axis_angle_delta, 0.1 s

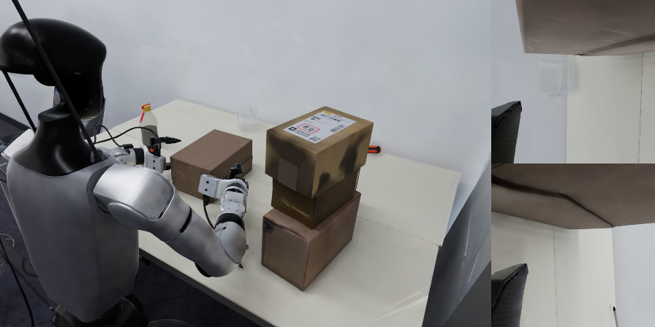R 399 -48 68, 81 53 -24, 30 -2 95, 65. L 411 173 77, 89 -42 -19, -22 -2 -98, 66. Camera -273 -499 595, 73 46 -51, 53 -85 1

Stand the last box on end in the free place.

right position: 0.6 0.5 -0.3; rotation: -0.44 -0.90 0.02 2.4; gripper: 6.5
left position: 0.0 0.1 -0.8; rotation: 0.71 0.16 0.69 1.5; gripper: 6.6
